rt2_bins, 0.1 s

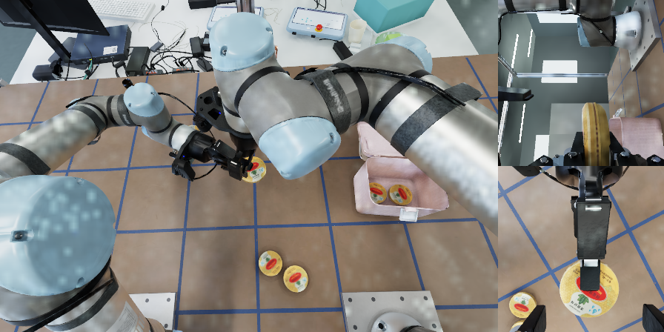R 421 -1 297, -1 0 -100, 88 -47 0, 88. L 427 13 239, -47 -88 0, -1 0 -100, 22. Camera 183 -16 789, 41 4 -91, -2 -100 -5

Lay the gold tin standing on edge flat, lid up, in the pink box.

0 128 128 125 128 128 128 1 128 128 128 128 128 128 255
